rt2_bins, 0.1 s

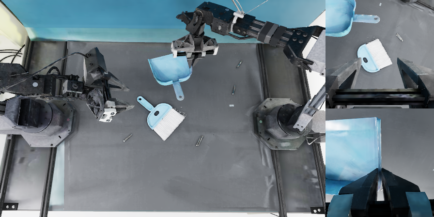R 195 -91 137, -29 5 -96, 15 -98 -10, 2. L 27 113 252, 9 -79 -60, -90 -32 28, 56. Camera -159 14 815, 26 -1 -96, 1 -100 1

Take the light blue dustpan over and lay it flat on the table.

0 129 140 131 127 128 105 255 136 125 124 146 134 145 46
